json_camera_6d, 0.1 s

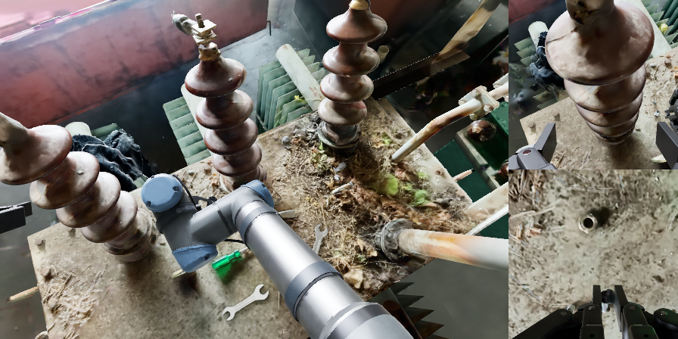R -187 164 810, -1 40 92, -5 92 -40, 14. L -400 62 428, -5 -10 99, 100 -3 5, 87. Camera 857, 2 -39 -92
{"right": {"position": [-0.187, 0.164, 0.810], "rotation": [0.999, 0.052, -0.007, -0.050, 0.917, -0.395], "gripper": 0.014}, "left": {"position": [-0.400, 0.062, 0.428], "rotation": [-0.021, -0.994, -0.106, 0.998, -0.026, 0.051], "gripper": 0.087}}

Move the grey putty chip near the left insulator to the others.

{"right": {"position": [-0.187, 0.169, 0.822], "rotation": [0.999, 0.050, -0.006, -0.048, 0.917, -0.395], "gripper": 0.000}, "left": {"position": [-0.400, 0.062, 0.428], "rotation": [-0.021, -0.994, -0.106, 0.998, -0.026, 0.051], "gripper": 0.087}}
